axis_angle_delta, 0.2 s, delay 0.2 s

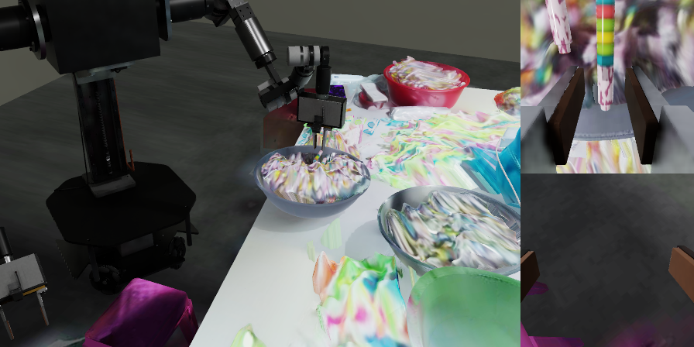R 701 -462 -58, 74 1 -67, 0 -100 -2, 74. L 624 472 132, 0 0 -100, -82 -57 0, 22. Base. Camera 1752 -475 917, -72 46 -52, 54 84 0

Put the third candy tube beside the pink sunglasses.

right position: 0.0 0.0 0.0
left position: 0.1 -0.2 -1.9; rotation: -0.12 -0.20 -0.97 0.5; gripper: 2.1
base: 0.0 0.0 0.0
